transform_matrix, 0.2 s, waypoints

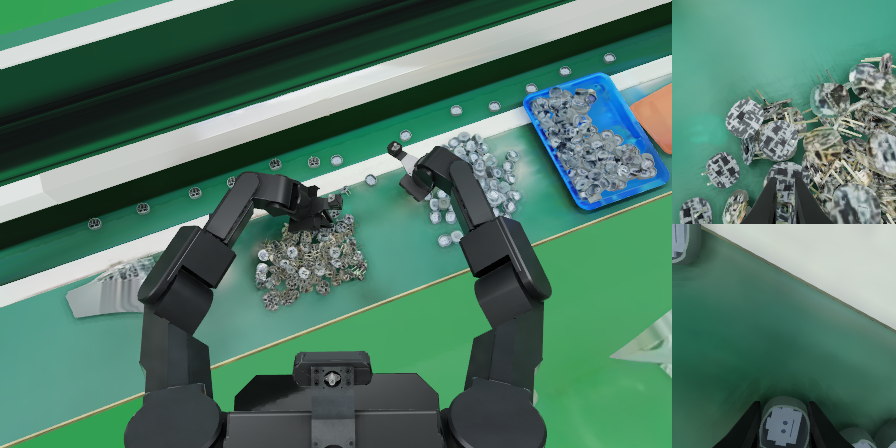R 572 -193 16, 15 15 -98, 74 -68 0, 25. L 469 13 55, -8 -59 -80, -99 12 1, 10. Camera 27 -2 1226, 35 0 -94, -2 -100 0
right matrix: 0.662 0.735 0.146 0.572 0.719 -0.678 0.153 -0.193 0.212 0.003 -0.977 0.016; gripper: 0.025
left matrix: -0.093 -0.992 -0.081 0.469 -0.798 0.123 -0.589 0.013 0.595 0.010 -0.804 0.055; gripper: 0.010

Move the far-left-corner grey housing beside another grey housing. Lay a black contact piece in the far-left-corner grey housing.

right matrix: 0.717 0.676 0.169 0.571 0.660 -0.737 0.148 -0.186 0.224 0.005 -0.975 0.041; gripper: 0.020
left matrix: -0.094 -0.992 -0.080 0.471 -0.782 0.123 -0.611 0.013 0.616 0.005 -0.788 0.080; gripper: 0.009
